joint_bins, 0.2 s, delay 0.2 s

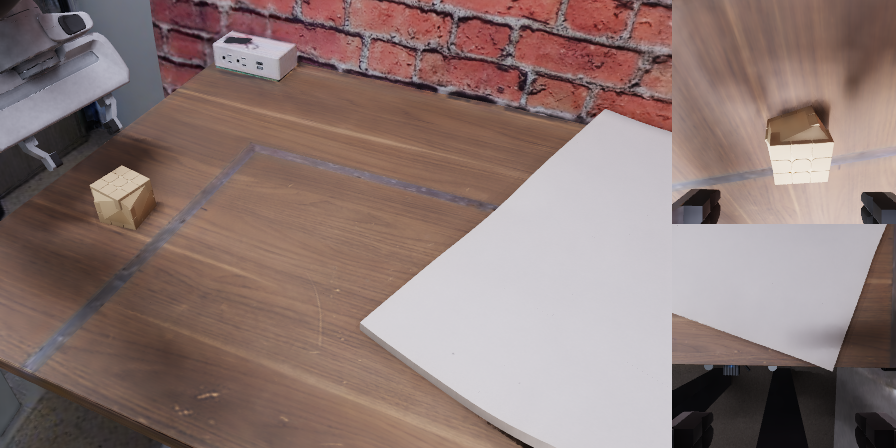R joints 0 -37 1 -159 -1 120 46, 326 -248 301, -2 -3 -100, 1 -100 3, 78. L joints 28 51 17 -75 -33 97 22, 547 611 111, -8 -52 -85, 97 -23 5, 77. Camera 73 54 546, 69 30 -66, 40 -92 0

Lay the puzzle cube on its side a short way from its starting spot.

128 128 128 128 128 128 128 253 131 133 127 134 123 126 119 255
